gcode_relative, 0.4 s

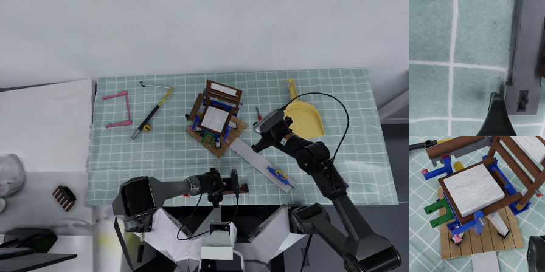R 273 -128 290, 58 49 -65, 65 -76 1, 0. L 100 14 25, -1 1 -100, -100 -8 1, 46. Camera 0 -11 1062, 30 6 -95, 1 -100 -6

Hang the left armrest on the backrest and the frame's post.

T2 G91 G1 X0.0 Y-0.1 Z-7.2 A0.1 B0.5 C-0.7 S3.9
